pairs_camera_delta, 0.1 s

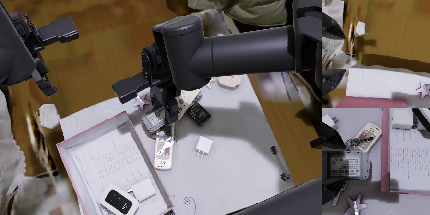R 3 15 868, 0 57 82, -50 -71 49, 56. L -295 -67 809, 0 31 95, 46 84 -27, 58. Camera 905, 0 -30 -95

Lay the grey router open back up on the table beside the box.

R: position x=+33 y=+16 z=-6 rotation rx=+2.2 ry=-1.1 rz=+8.4 grip=-18 | L: grip=+1
